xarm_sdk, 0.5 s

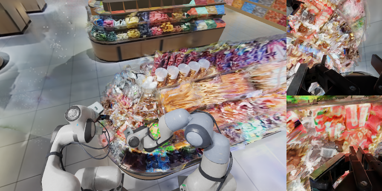R 340 178 123, 43 16 -89, -90 21 -39, 11. L 344 367 443, 45 -1 -89, -3 100 -3, 88. Camera -94 57 1214, 65 2 -76, 4 -100 0
right.set_servo_cartesian([339.6, 178.1, 123.5, -156.1, 13.3, -97.1])
right.set_gripper_position(107)
left.set_servo_cartesian([343.9, 366.7, 443.3, -178.4, 26.8, -177.8])
left.set_gripper_position(850)

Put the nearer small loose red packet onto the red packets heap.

right.set_servo_cartesian([337.8, 179.2, 121.8, -156.2, 13.5, -97.2])
right.set_gripper_position(234)
